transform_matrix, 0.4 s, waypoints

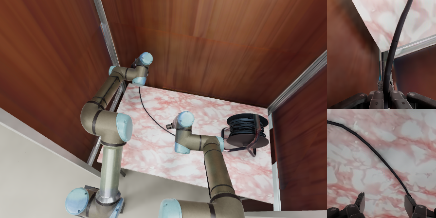R 519 -75 148, 29 17 -94, -50 86 0, 65. L 857 325 161, 24 53 -81, -90 43 1, 7. Camera 40 -106 1181, 49 11 -87, 22 -98 0
right matrix: -0.812 -0.505 0.293 0.519 -0.475 0.863 0.171 -0.075 -0.339 -0.001 -0.941 0.148; gripper: 0.065
left matrix: -0.349 -0.905 0.245 0.857 -0.732 0.426 0.532 0.325 -0.585 0.006 -0.811 0.161; gripper: 0.007

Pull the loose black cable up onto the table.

right matrix: -0.776 -0.515 0.363 0.471 -0.466 0.857 0.218 -0.175 -0.424 0.000 -0.906 0.221; gripper: 0.072
left matrix: -0.279 -0.929 0.242 0.853 -0.698 0.369 0.614 0.379 -0.660 0.002 -0.751 0.168; gripper: 0.000
